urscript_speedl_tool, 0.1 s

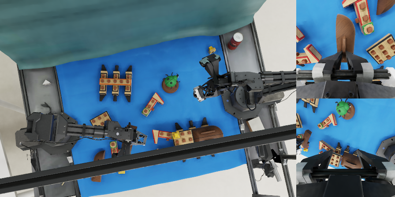R 225 1133 262, -31 95 0, 87 28 40, 66. L -89 1291 88, -3 100 0, -97 -3 23, 7. Camera 1399, 0 98 21, 100 0 0

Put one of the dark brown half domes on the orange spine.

speedl(in_tool([0.000, 0.000, 0.000, 0.00, 0.00, 0.00]), a=5) # right
rq_move(4) # right
speedl(in_tool([-0.097, 0.010, -0.036, -0.01, -0.04, -1.42]), a=5) # left
rq_move(255) # left
